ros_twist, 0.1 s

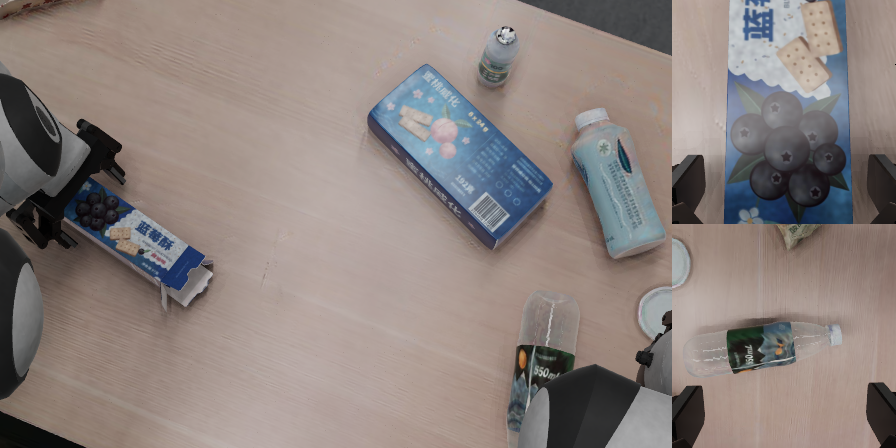R 321 -246 303, -2 1 -100, -100 -2 2, 85. L 370 356 30, -9 -34 -94, -97 25 0, 85. Camera 151 -25 1252, 24 9 -97, 34 -94 0

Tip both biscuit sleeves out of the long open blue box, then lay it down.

right_twist: {linear: {x: 0.000, y: 0.000, z: 0.000}, angular: {x: 0.00, y: 0.00, z: 0.00}}
right_gripper: {position: 0.085}
left_twist: {linear: {x: 0.000, y: 0.000, z: 0.000}, angular: {x: 0.00, y: 0.00, z: 0.00}}
left_gripper: {position: 0.045}
